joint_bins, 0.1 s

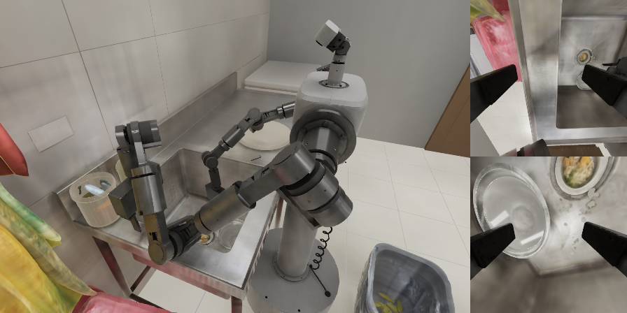R joints 161 -112 -47 32 -48 58 -17, 380 58 104, -21 11 -97, 86 -46 -24, 94. L joints -133 -77 114 -113 -45 140 -47, 482 417 442, 2 -3 -100, -1 -100 3, 94. Camera 9 804 1052, 31 -76 -56, -93 -38 0

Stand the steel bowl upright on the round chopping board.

128 128 128 129 128 128 128 255 128 128 128 128 128 128 128 255
